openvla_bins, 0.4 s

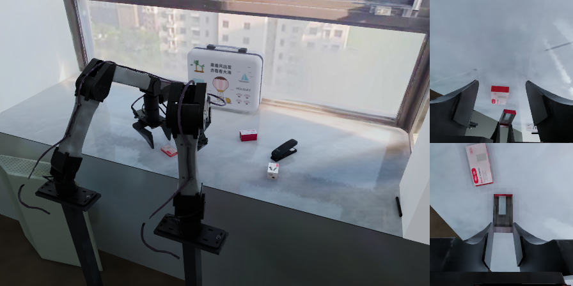R -91 27 1307, -33 37 87, 86 -27 44, 33. L -227 -8 1427, -2 84 54, 70 -38 61, 82. Camera 794, 0 -84 -55

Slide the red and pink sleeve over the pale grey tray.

121 133 135 125 128 125 87 128 128 128 128 128 128 217
